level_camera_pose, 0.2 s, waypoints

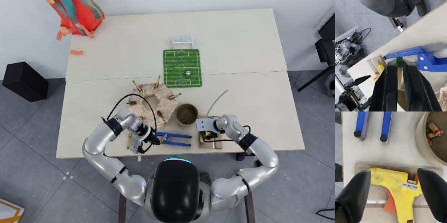R 155 927 225, -47 88 -2, -6 -2 100, 52. L -42 885 167, 53 79 -30, -61 60 51, 6. Camera 998, 0 95 32, 100 0 0
R539732306453588498494498600052 L489721292553579470439560551006

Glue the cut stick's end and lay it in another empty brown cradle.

R548731310463593499492498600052 L489721292553579470439560551000
